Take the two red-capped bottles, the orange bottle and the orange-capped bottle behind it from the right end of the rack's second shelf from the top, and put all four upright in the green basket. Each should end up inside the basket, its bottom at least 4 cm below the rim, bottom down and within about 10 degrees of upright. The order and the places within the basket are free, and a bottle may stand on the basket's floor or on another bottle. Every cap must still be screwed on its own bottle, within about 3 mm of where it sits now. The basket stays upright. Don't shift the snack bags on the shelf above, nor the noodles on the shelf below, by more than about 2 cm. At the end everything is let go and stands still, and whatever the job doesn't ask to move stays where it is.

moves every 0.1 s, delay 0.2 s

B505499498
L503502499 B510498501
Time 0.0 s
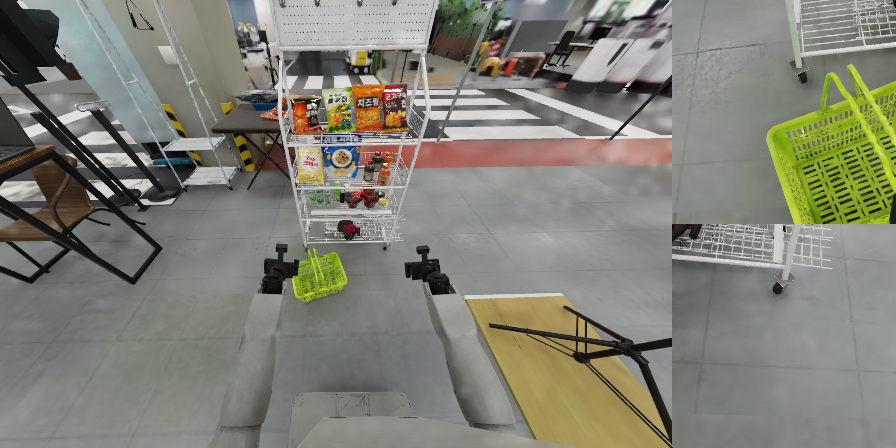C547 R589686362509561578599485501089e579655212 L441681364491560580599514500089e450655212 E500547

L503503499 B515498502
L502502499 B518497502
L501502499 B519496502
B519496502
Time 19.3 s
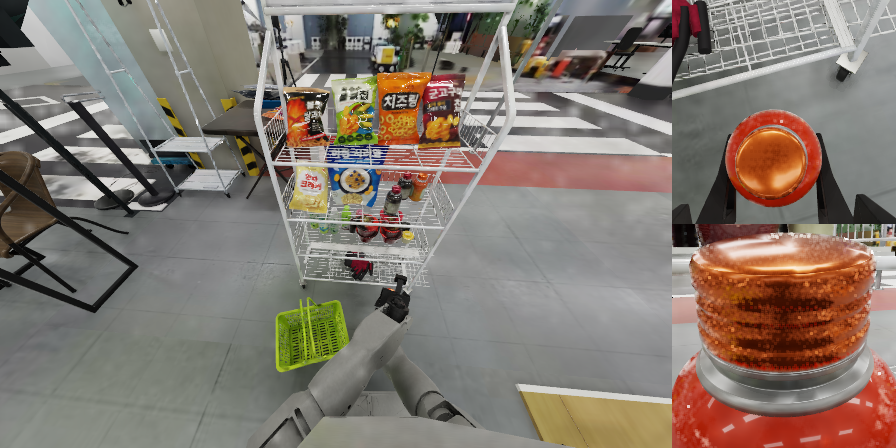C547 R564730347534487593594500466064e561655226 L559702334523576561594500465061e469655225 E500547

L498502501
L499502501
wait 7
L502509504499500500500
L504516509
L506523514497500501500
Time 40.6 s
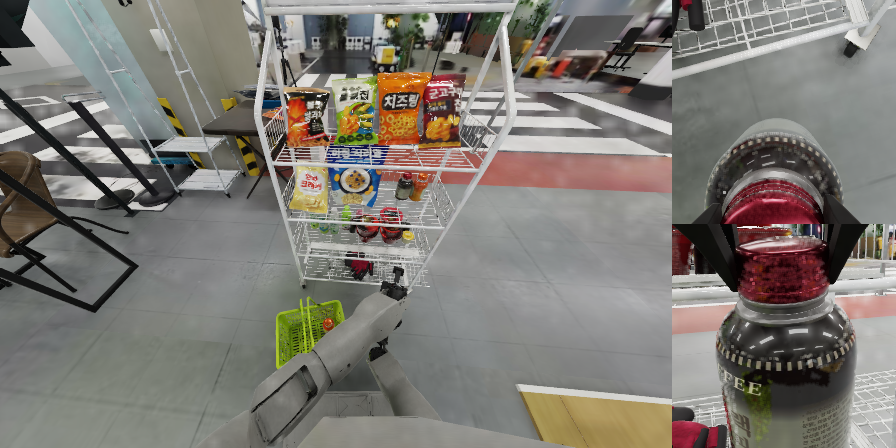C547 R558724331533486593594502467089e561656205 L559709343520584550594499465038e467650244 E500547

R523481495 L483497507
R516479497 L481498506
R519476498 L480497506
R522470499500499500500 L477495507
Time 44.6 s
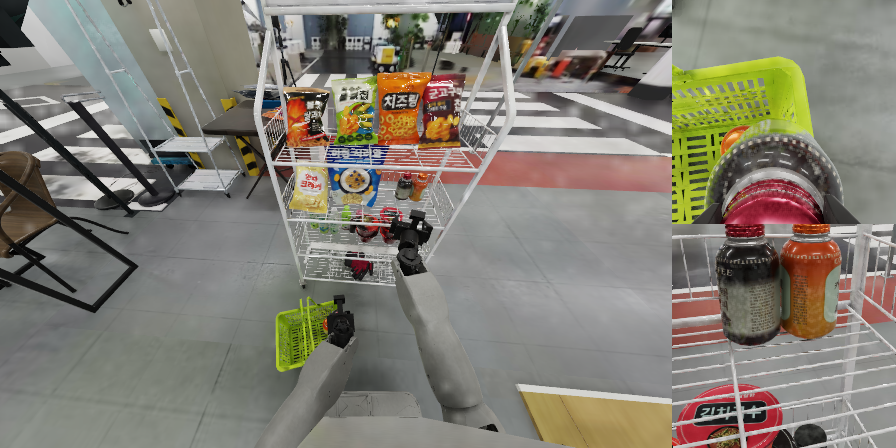C547 R569628379533507594594501467089e568655226 L502717315495582558600500509038e450654192 E500547

R500493527 L490513487499497501490
R501493527 L497516487498499500490
R502498528 L497516492498499499490
R503503528 L494514495
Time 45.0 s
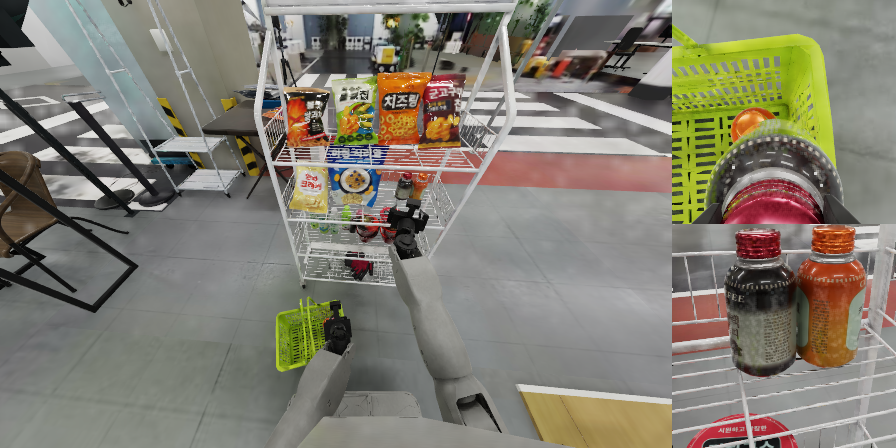C547 R570626391533507594594501467089e567653237 L498721311493582556599500513038e453653187 E500547

R502499523 L494511496499499500490
R501499518e505495518 L495510496
R501498515e506496515 L496510496498500500490
R502499512 L496509497
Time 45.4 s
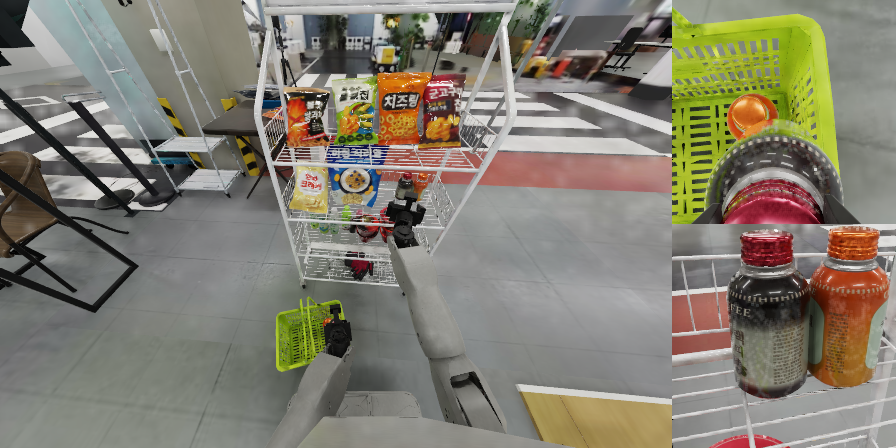C547 R570628400532509594594502467089e566650244 L497724310492583555599500514038e453653186 E500547

R504500509 L496507498e506501496
R504500508 L496506498e506501497
R503500508 L498507497
R503500508 L499508496
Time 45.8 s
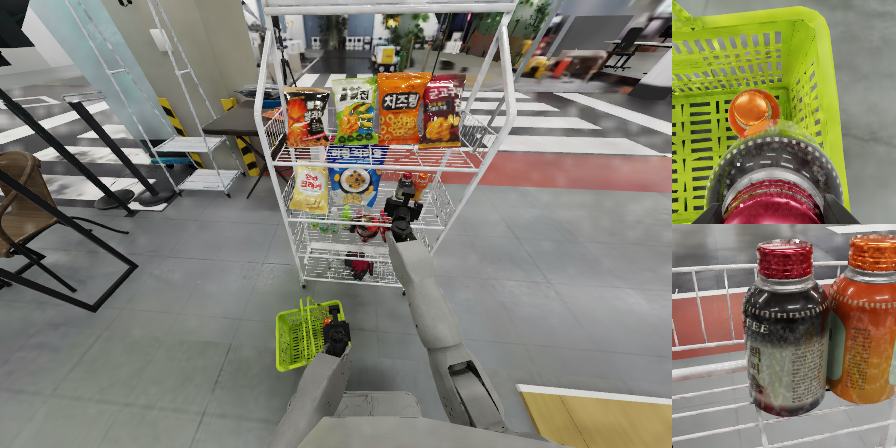C547 R569628404532509594595501468089e567649249 L495726310492583555599500514038e454653186 E500547

R503500507 L499507496
R503500505 L499505498
R502500502 L499504498
L499504498
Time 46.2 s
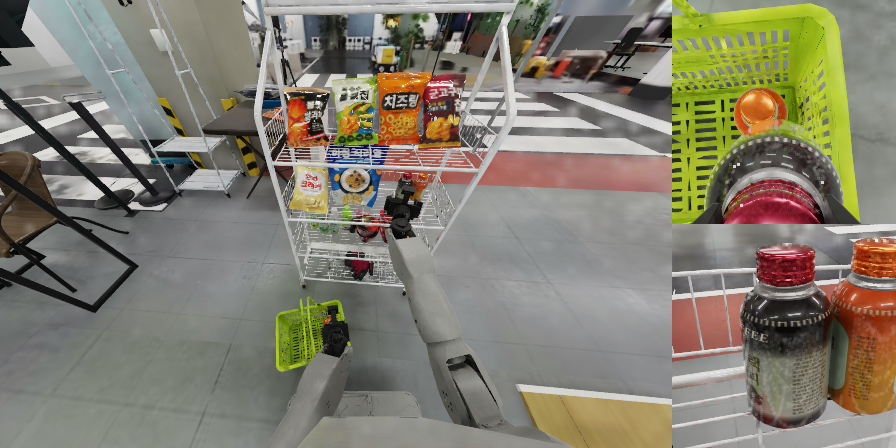C547 R570627407532509594595501468089e567648251 L495727310492584554599500514038e454653186 E500547

L499503498
L499503498
L499503498
L500503498
L500502499
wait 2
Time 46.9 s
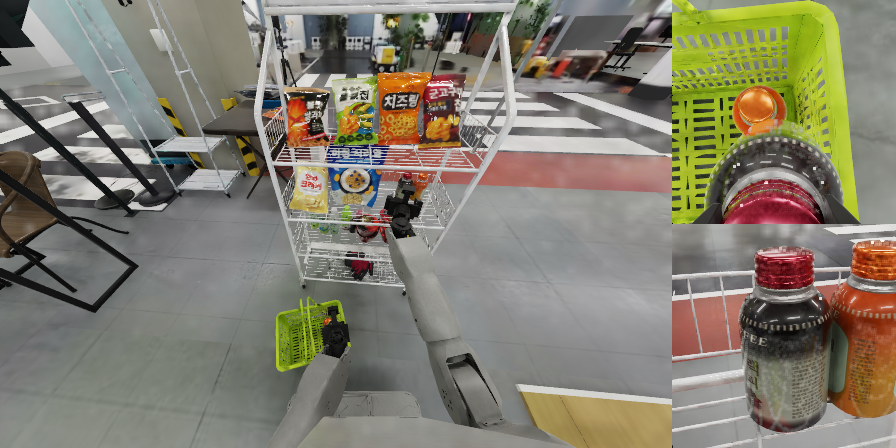C547 R570627407532508594595501467089e567648252 L495728309492584554599500514038e455653186 E500547

hold
R504508513500500500494 L499514501496500500490
R508515525500500500494 L498527503493500499490
R507512521 L499522504495500499490
R507507522500503500500 L499522506495500499490e513504512
R506509527500505500500 L499528508494500499490e515505517
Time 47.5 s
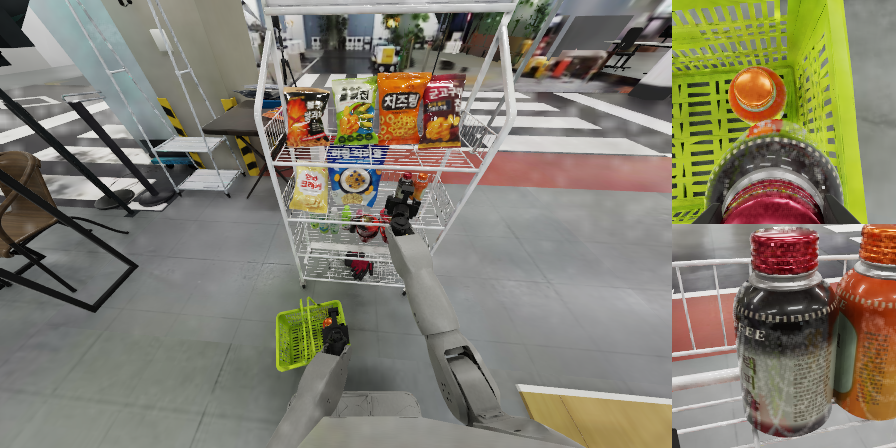C547 R573632413533509594594501467083e566645257 L495735308493588548599500514038e456654189 E500547

R506514531499506500500 L500534508492500499490
R502505525500507500500 L499536505493500499490
R499500519501509500500 L498535506494500499490
R497499516501509500500 L497535505495500500490
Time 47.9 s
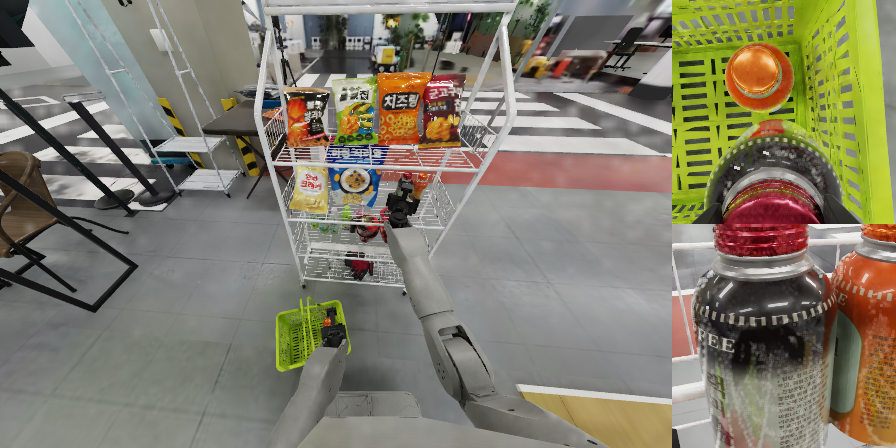C547 R577636423541510591591501459083e564640266 L494748310495592540599500513038e459655196 E500547

R497501514500508500500e491485522 L496535504496500500490
R500500513500508500500e494485521 L495535502
R501499512500507500500 L494535501498500500490
R506499512500509500500 L494535500
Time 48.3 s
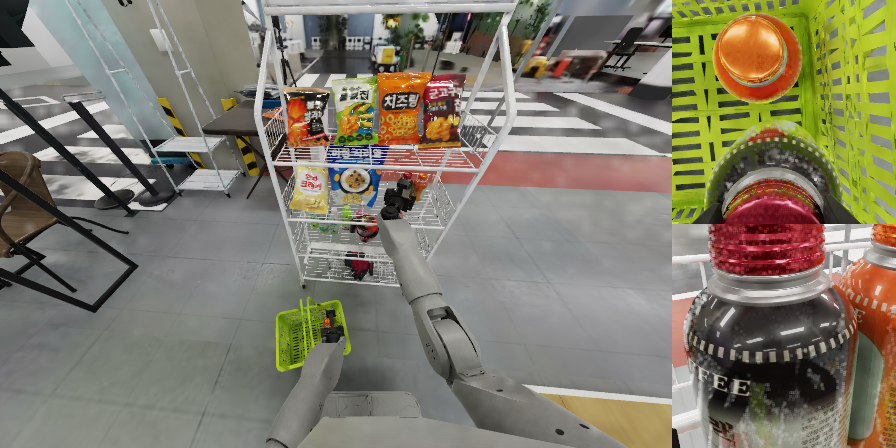C547 R576636428552509585585501448083e559634274 L492762310495594535599500514038e461656204 E500547

R505499513500510500500 L497534501
R500498513500509500500 L499527503
R500496512500508500500 L501521504
R499496508500504500460 L502511505500500500519
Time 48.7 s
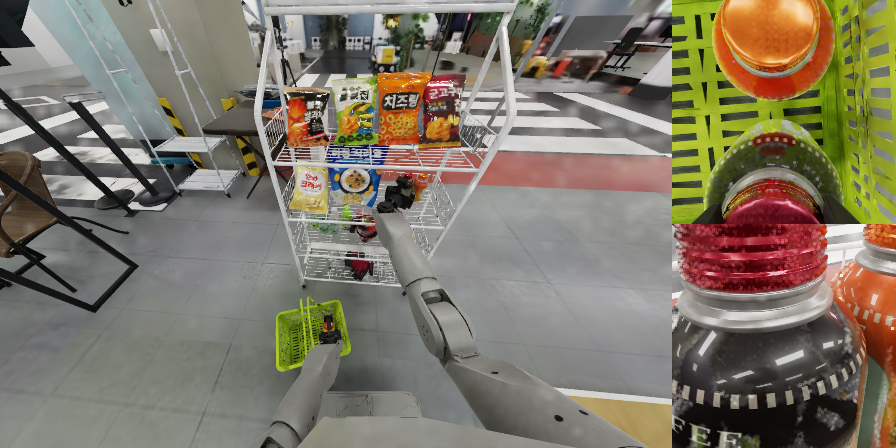C547 R580637432563509577577501436083e557627282 L489776309495594533599501514038e462656211 E500547

R498497504500501500460 L502503504499500500519
R498498501501500500460 L502499503500500499517
R499501500500499500460
R498500500500499500460 L500504497
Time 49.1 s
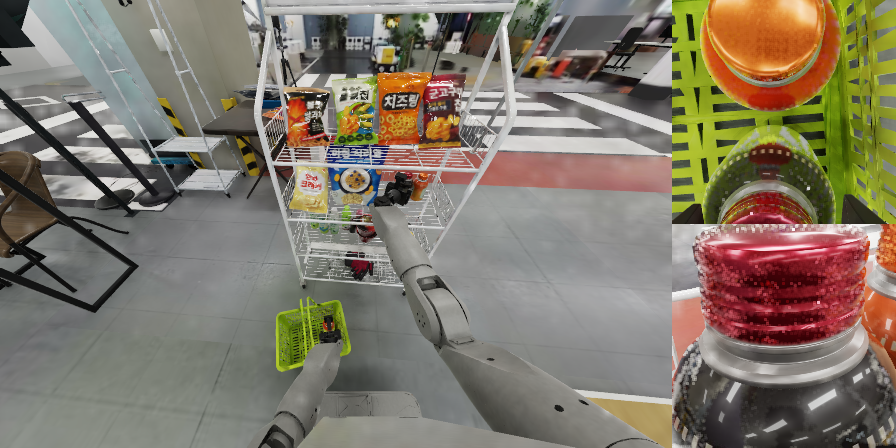C547 R581635434566509574574501433065e554623286 L490777311495594534599500514055e464656215 E500547

R499500500500500500460 L499504497
L499503497
L500502498
L500502499
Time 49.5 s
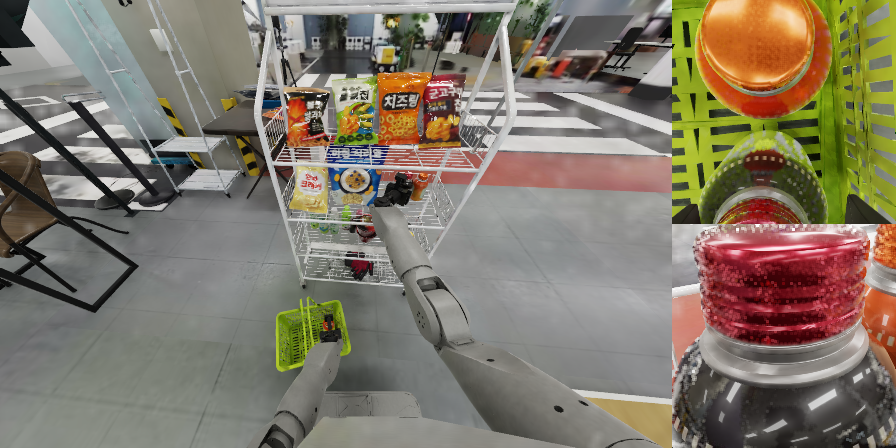C547 R581635434566509574575501433065e554624285 L490777311496594534599500514055e464656214 E500547

R497490491 L500493500
R495478483 L501484500
R492479473 L504479501
R491490467 L503481498
R491494464 L501481498501499501500
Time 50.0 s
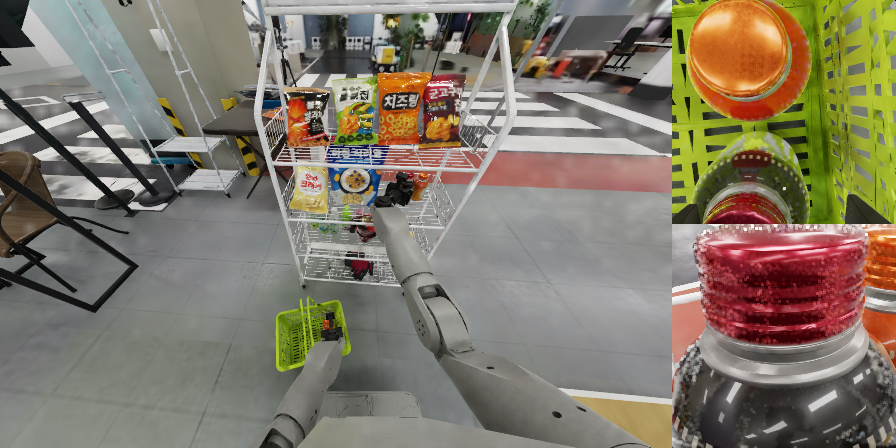C547 R579632428566511574575501433065e554629280 L493771312497594535599499513055e463656212 E500547

R494497474e490519475 L499488498
R495497474501499499490e489518473 L502487498501500500500
R493495469502498500490 L503482499501500500500
R493494463502497499490 L504478500502500500500
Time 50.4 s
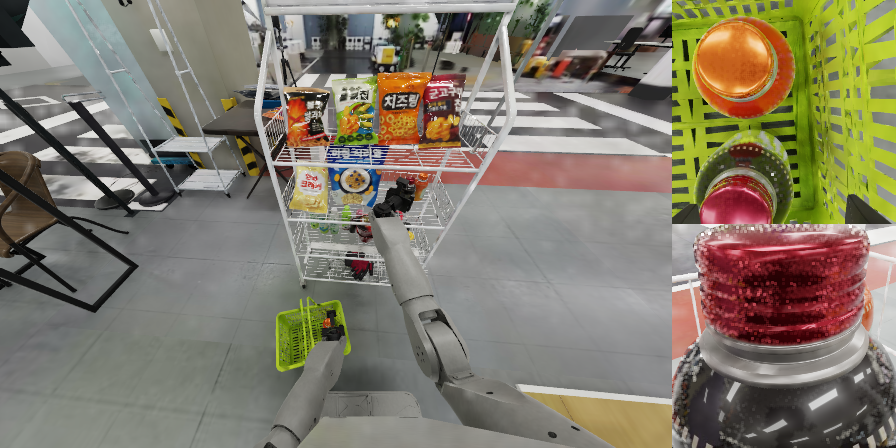C547 R578631416566511574574500433065e553638268 L494765312496593536599499513055e462656207 E500547

R497500473 L503485499
R498500473 L502485498502500501500
R498495469501498500490e495515470 L502481499503500501500
R498493464502497499490e495516464 L503478497504500501500
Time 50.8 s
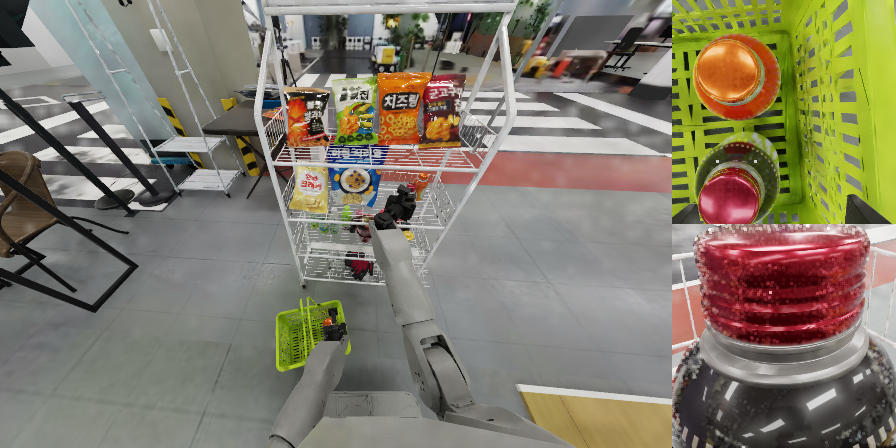C547 R575632404564512576576500435065e551644256 L496756313496592538599499513055e462656202 E500547

R498499473 L501485498
R497501473 L500486497503500501500
R496496469501498500490 L500482496504500501500
R496493463502497500490 L500477496506500501500
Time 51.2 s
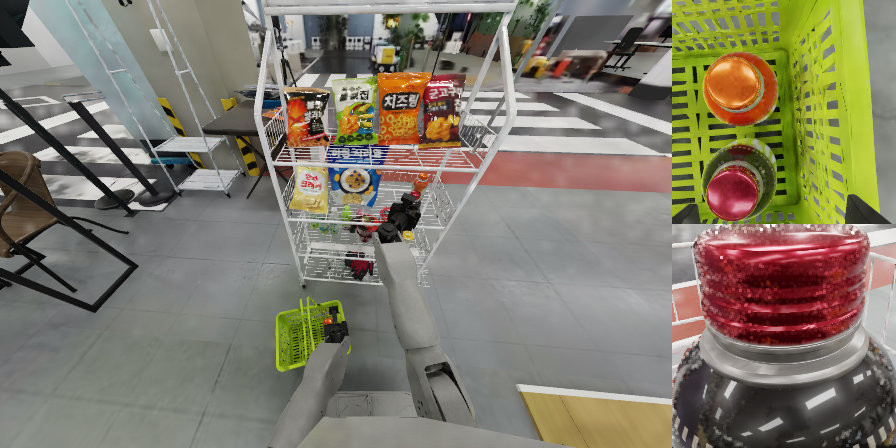C547 R575632392563511577578500437065e551649244 L496749313495590543599499514055e461655198 E500547

R498498473 L501485495504500501500
R500505474501498499490 L503485497503501501507
R501502485e502505483 L501491499502501501507e493501497
R502503479502498499490 L503486502504501500500
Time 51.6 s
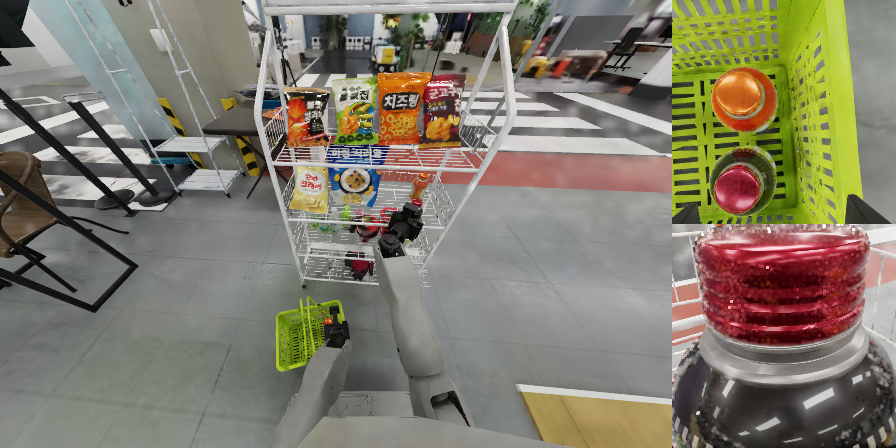C547 R573631380560511580580501440065e551652233 L497741312494588548599499513058e459655193 E500547

R500507473502497499490 L503482502504501501500
R502503476 L502485501503500501500
R503503489e503503488 L502494499e494501499
R504513492502498499490 L505493502501502500500
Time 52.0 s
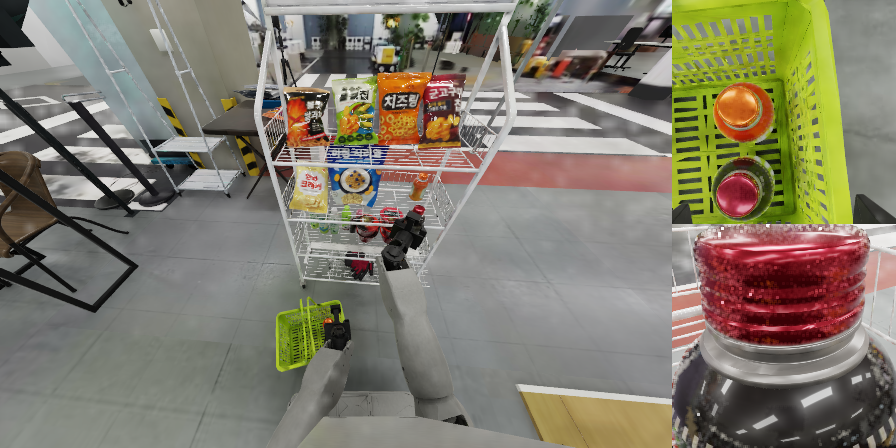C547 R573634371558509581581501442065e553654224 L499734313494585552599499512061e457655192 E500547

R505518490504496499490 L509487507502504500500
R506516490502498498490e512504484 L505489508503502501500e496502504
R508523488501498498490 L507486511503502501500e500502505
R505514493503498499490 L506490506
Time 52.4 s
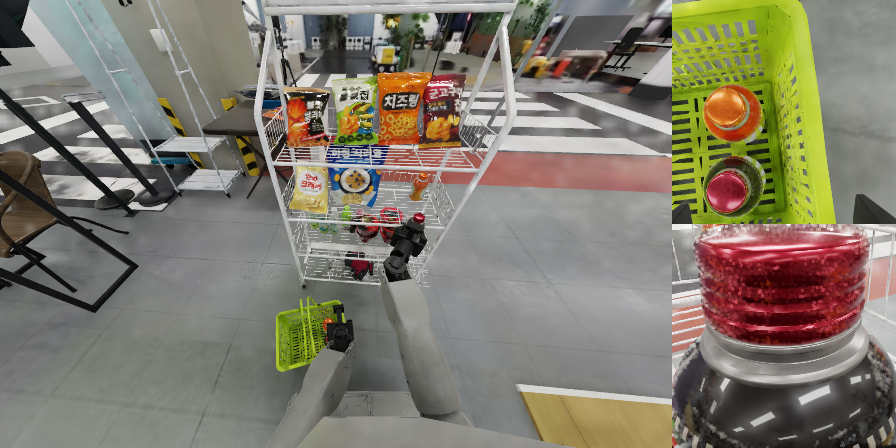C547 R574641367555508583584501445065e556655217 L502731313496584554600499509061e456655192 E500547

R506517493504498498490 L509489508501503500500
R507526492503497498490 L514487511501504500500
R509533490503496498490 L516484515502505500500
R508524492502497498490 L511487513502503500500
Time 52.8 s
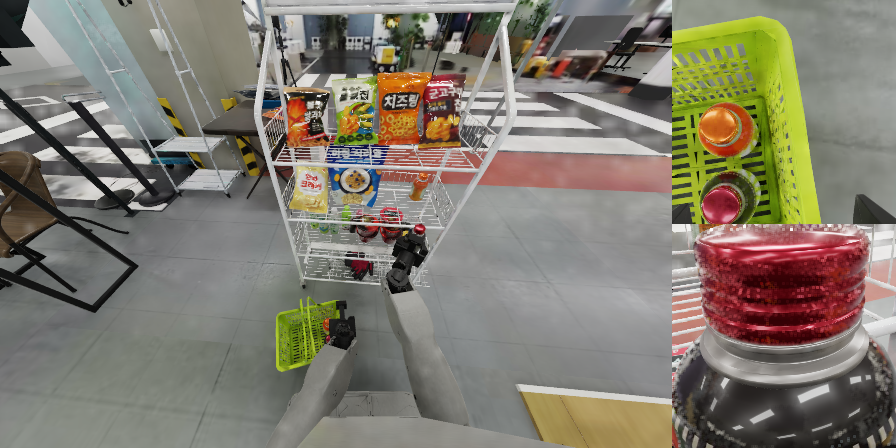C547 R575649365552503585585502448065e560656211 L505727316498584554600500505061e456655194 E500547

R507525492502498498490 L512488512501503500500
R505525494504497499490 L515487511501505500500
R506530493504496498490 L519485513501505499500
R505524494502497498490 L513487512502503499500
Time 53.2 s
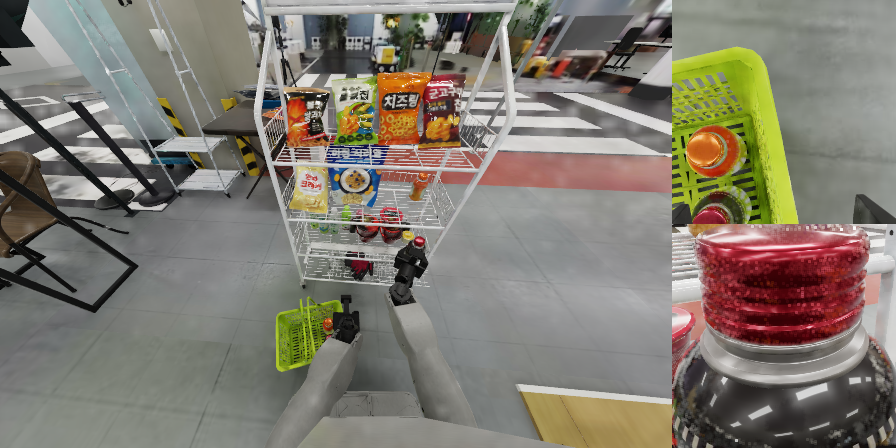C547 R578661361549500587587503451065e564656206 L510723320500583555600500499061e457655198 E500547

R504524494502498498490 L513488512502503500500
R502525495504497499490 L514487512501505500500
R502531494503497499490 L518485512501506500500
R503524495501498498490 L512487512501503500500
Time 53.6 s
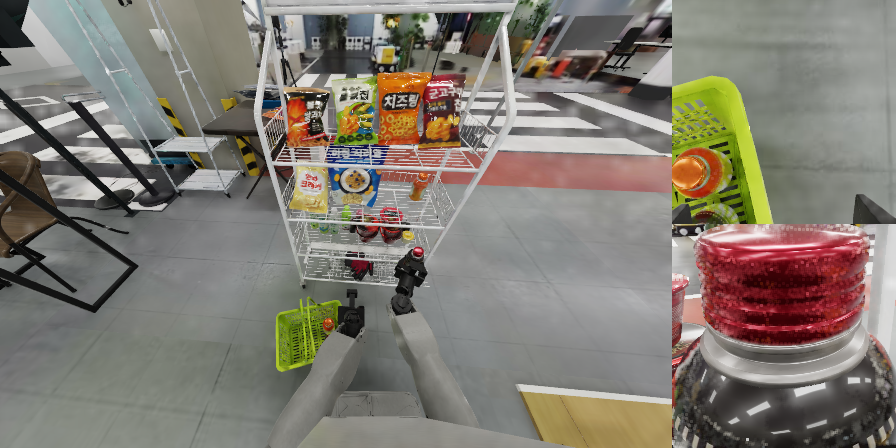C547 R580673358546497589589503454065e567656203 L515718324504583556600500493061e458656202 E500547

R501524496502498499490 L513487512501503499500
R499525497504497499490 L515487512501504499500
R498532496503497498490 L517485513502505500500
R499523497502498498490 L513488511502503500500
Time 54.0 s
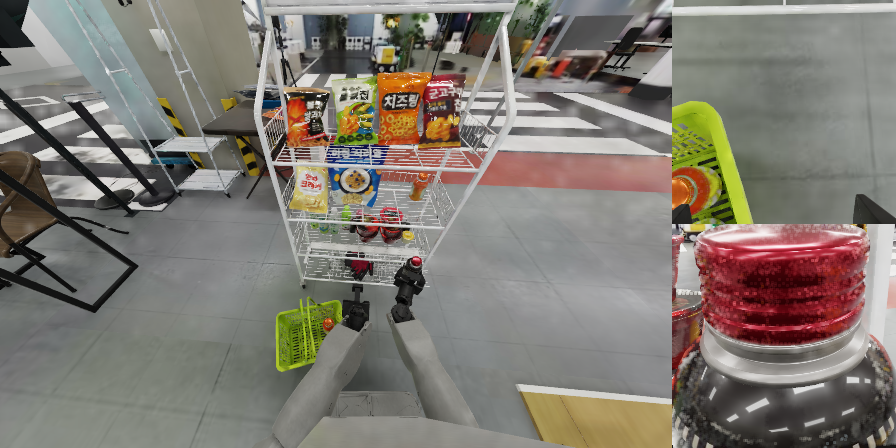C547 R580685355544495590590503457065e568656203 L520713328507582557599500488061e459656206 E500547

R499521499502498499490 L513488511501504500500
R497523500503498499490 L515487511500505500500
R496530499503497499490 L518485513501505499500
R496522499 L513487513502503499500e497501519
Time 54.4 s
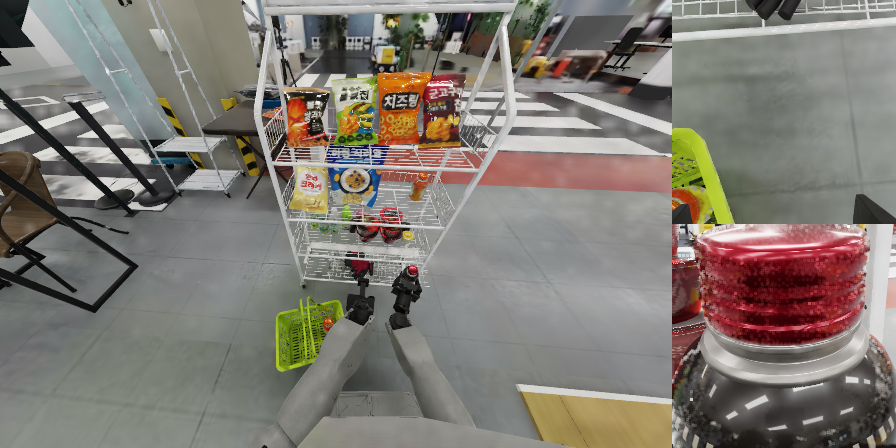C547 R580697353541493591591502459065e569656204 L525708332510582557598500482061e459656211 E500547

R493520499502498499490 L513488511501503500500e495500520
R489522499503498499490 L514488512501504501500
R486528498503498499490 L512487515502505501500
R488520499 L509489512501503500500
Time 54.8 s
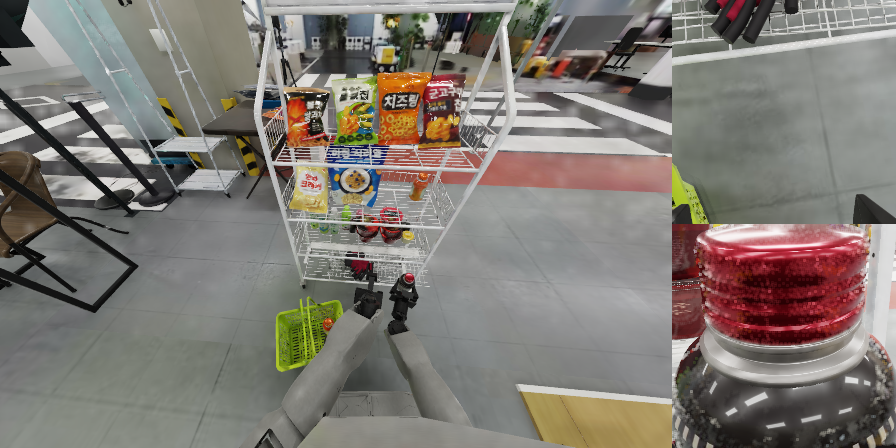C547 R578709350538491592592501462065e568656208 L534702335515580557597499476061e460656218 E500547

R484517500502499500490 L512491510501503500500
R479518499503498499490 L519492507501504500500e500499519
R476523498503498499490e490500523 L525491505501505500500e501498522
R481514500502498500490 L515491508501503500500
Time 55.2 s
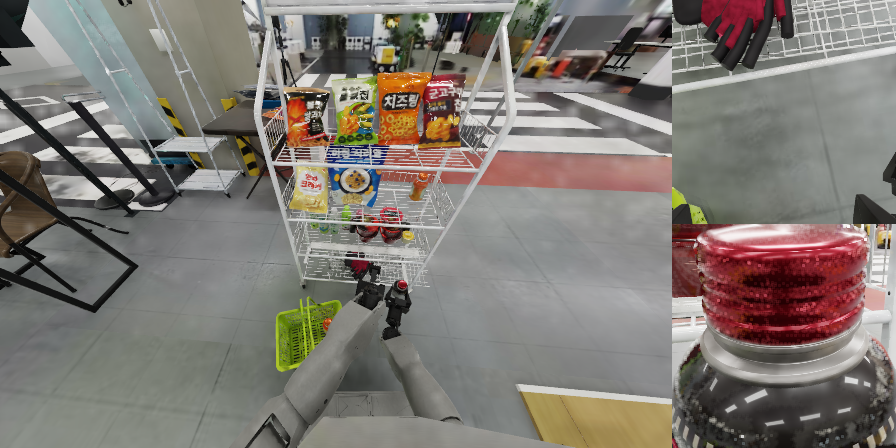C547 R572719348536489592593500463065e564656213 L538698339518580558596499471061e460655224 E500547

R485509502 L515496506501501500500
R487506502503499500490 L523501500501502500500
R487507502 L525502497e508499511
R492502503 L524502494e506499509
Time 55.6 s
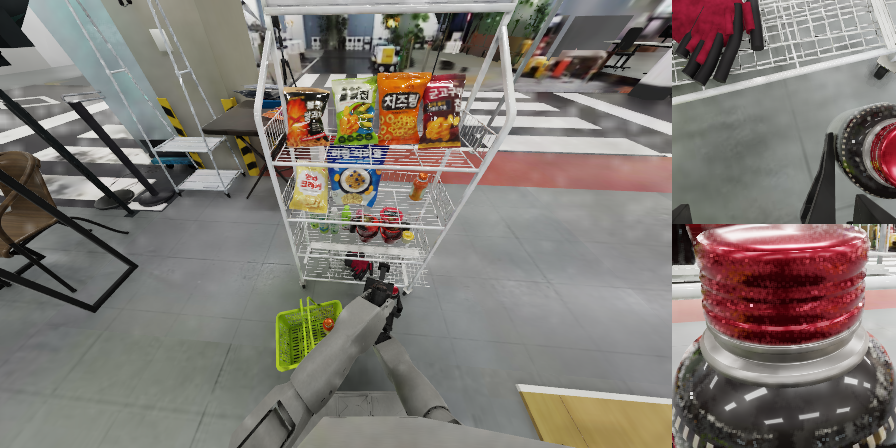C547 R565726346534488593594500465065e561656218 L545696341520579558595500468061e462654229 E500547

R495497504 L515504496
R498495504 L508504500
R499495504 L509504497501500501500
R499496504 L509503497
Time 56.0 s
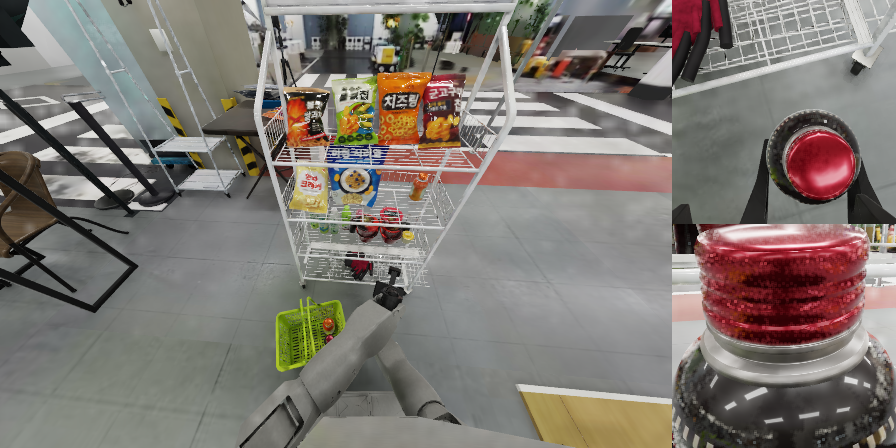C547 R563728346534488593594500466065e560655221 L553698338521579557594499466061e465654230 E500547

R500496504 L507501498
R500497503 L505502499e498500505
R500498502 L504503498e498500505
L505503498
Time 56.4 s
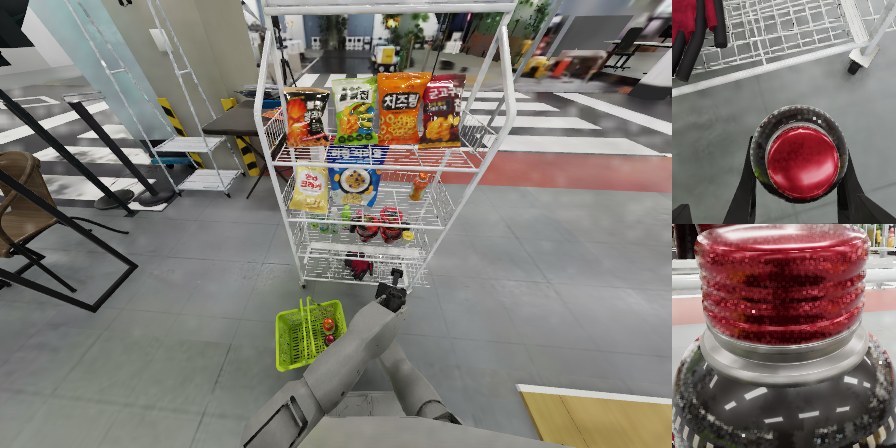C547 R563726346534487593594500466065e560655221 L556698337521579558594500466061e466654231 E500547

L503504499
L502504499
L501502500
hold
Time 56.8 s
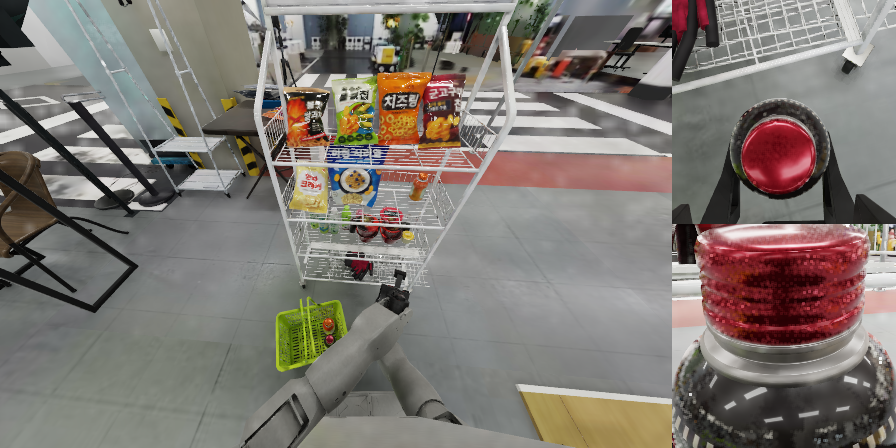C547 R563726347534487593594501466065e560655221 L558700335521579557594500466061e466654231 E500547

hold
hold
hold
hold
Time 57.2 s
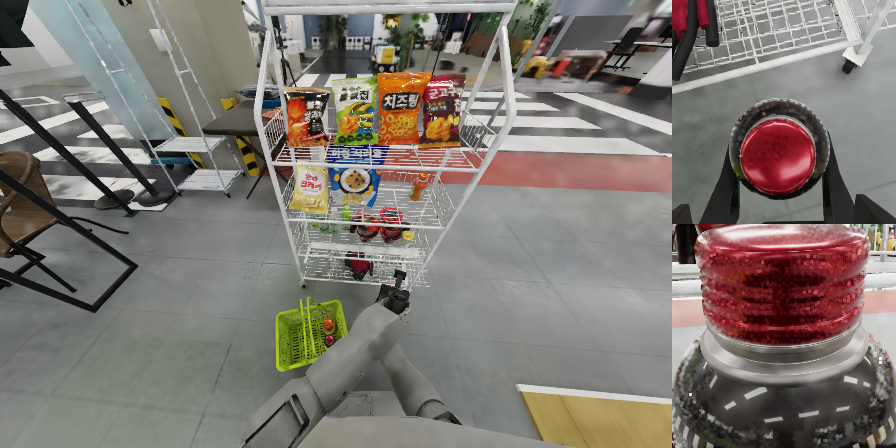C547 R563726347534487593594501466065e560655221 L558699336521579558594500466061e467654232 E500547

hold
R500502500
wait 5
L502509504
L504516509
L506523514
L508524517500501499500
L507519514
L505514512
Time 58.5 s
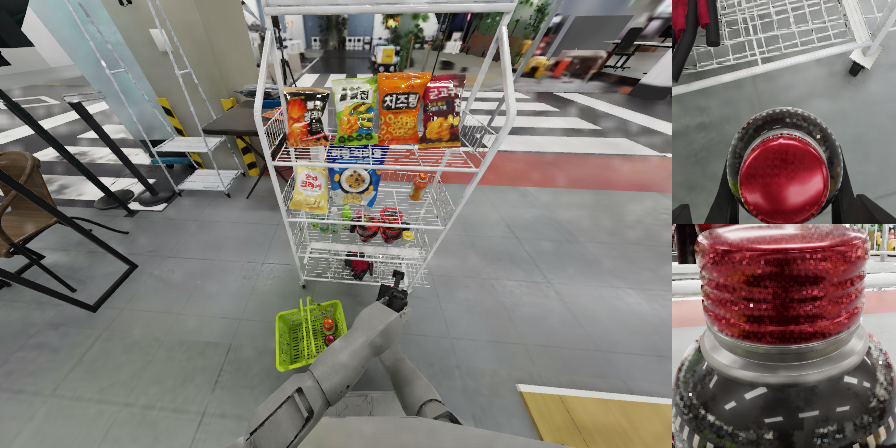C547 R563726347534487593594501466065e560655221 L560708340521579558594500466061e469653235 E500547

L503507506500501500460
L504501502500501500460e499499507
L501500500500500500460
L500500501500500499462
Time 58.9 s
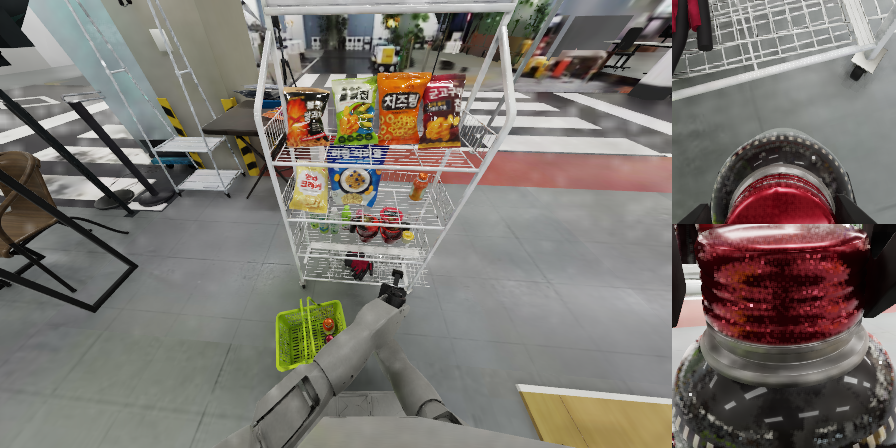C547 R563726347534487593594501466065e560655221 L561711343521579558594500466038e471652239 E500547

R499502499 L500501501500500499463
R499502499 L501500501500500499463
hold
hold
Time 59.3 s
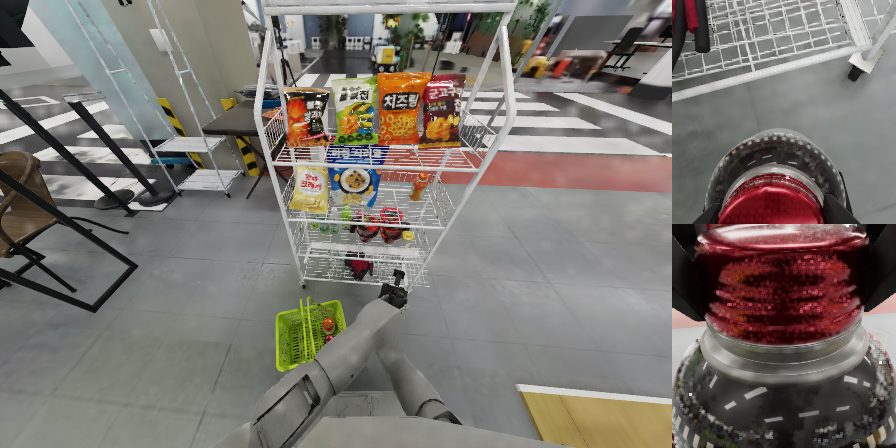C547 R563726347534487593594501466065e560655221 L561711343521579558594500466038e471651239 E500547

R500502499500500500526
R500501500500500500526
R500501500500500500522
R501504499499500500505
R501505498
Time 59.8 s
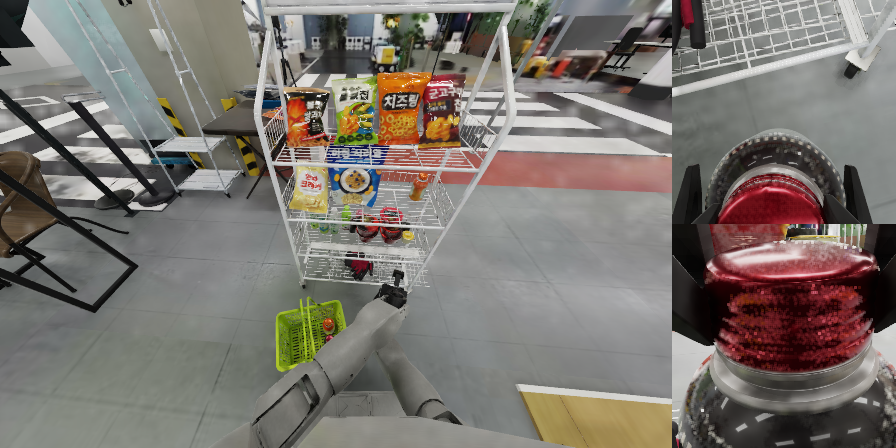C547 R563725347534486593594501466089e560655221 L561712342522580557594499466038e470651239 E500547

R501504498
R500503499
R496505487
R491508475
R489508464 L492495504
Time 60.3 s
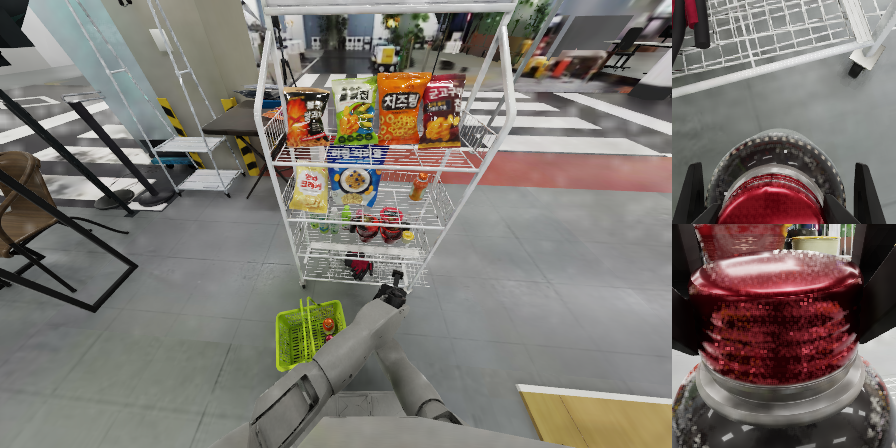C547 R563725347534486593594501466089e559655219 L561712342521579557594500466038e470652239 E500547

R488509458 L482490507
R490507462 L477491507
R500492479 L468493510
R509477492 L463493509e471501505
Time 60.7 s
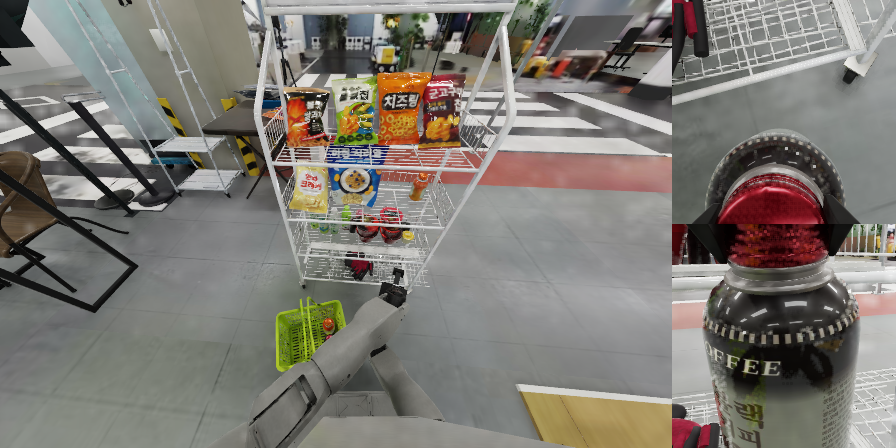C547 R559727332533486593594501466089e560656209 L559707344523578558594498465038e466652240 E500547

R513466500 L463489510e469500505
R515479499e507500479 L474493508
R515482498499501500500e505499481 L471493507500498502490
R511478499 L470490502499497501490
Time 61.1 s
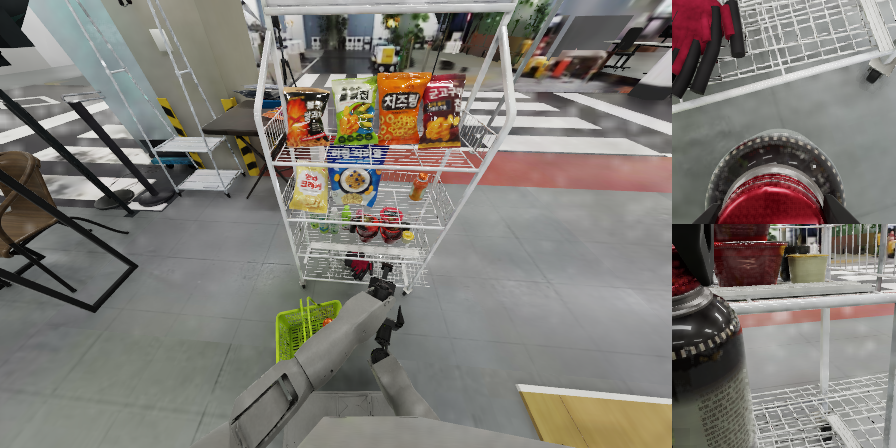C547 R562716332534485593594502466089e562655198 L545703348521579558594500466038e457652240 E500547

R508469500499499501500 L466489501499497500490
R508480500 L473497500e478500498
R509480502499499499500 L469501496499496501490e477501494
R512477504497500500500 L463497496500494501490
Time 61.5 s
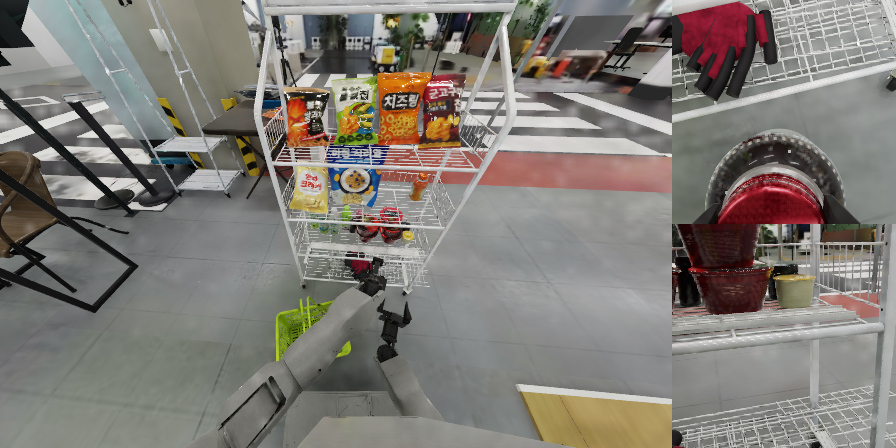C547 R564706332534487593594503466089e565654192 L536698349520579558595499469038e450652239 E500547

R511467506 L461494492500493501490
R507479503 L473499493499495500490
R505481504499500500500 L474503489498496500490
R506477506497500500500 L470501487499494500490
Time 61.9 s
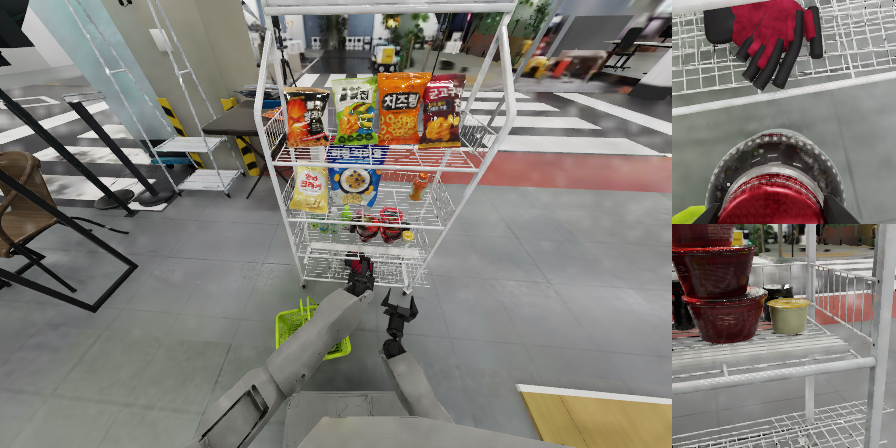C547 R568695335534489593594502466089e569654188 L523695348514579560597500477038e443652234 E500547

R507467508498499501500 L462498485500491501490
R506478506 L472503488499494501490
R506479506499500500500 L473504487498495501490
R505476509497500500500 L469500487499493500490
